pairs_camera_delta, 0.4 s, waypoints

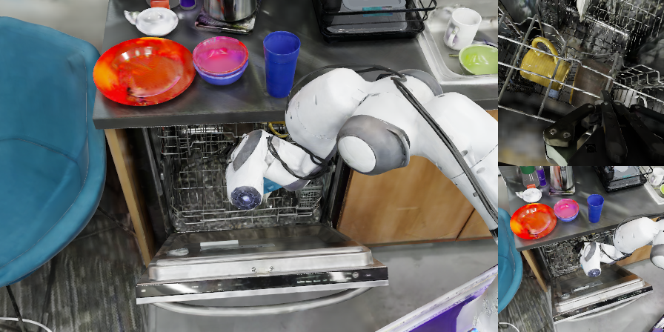R -27 -68 1490, -6 -41 91, -93 36 10, 0. Camera 953, 0 -62 -79

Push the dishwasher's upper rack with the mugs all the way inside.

position x=-4 y=-2 z=+1 rotation rx=+0.6 ry=-0.5 rz=-0.8
